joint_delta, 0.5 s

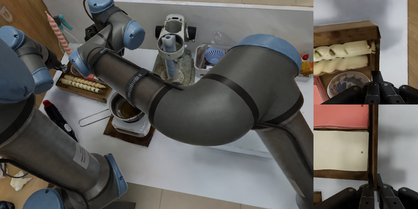R joints -35 -141 -57 -68 92 -27, 570 300 50, 1 8 -100, 99 -16 -1, 5. L joints -48 -102 -126 -24 82 -126, 507 527 68, 33 9 -94, 22 96 17, 1. Camera 74 -14 753, 42 16 -89, 17 -98 -9

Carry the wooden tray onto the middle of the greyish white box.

R499501495507504499495 L497492508500501498499
